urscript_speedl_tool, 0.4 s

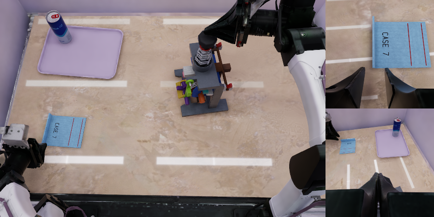R 102 555 429, -98 10 19, 19 0 98, 0. L -415 851 221, 7 50 86, 100 -1 -8, 32. Camera 907, -2 93 37, 100 2 0

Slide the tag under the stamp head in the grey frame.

speedl(in_tool([0.000, 0.001, 0.000, -0.01, 0.00, 0.00]), a=5) # right
rq_move(255) # right
speedl(in_tool([-0.012, -0.008, 0.030, 0.05, 0.02, 0.01]), a=5) # left
rq_move(165) # left
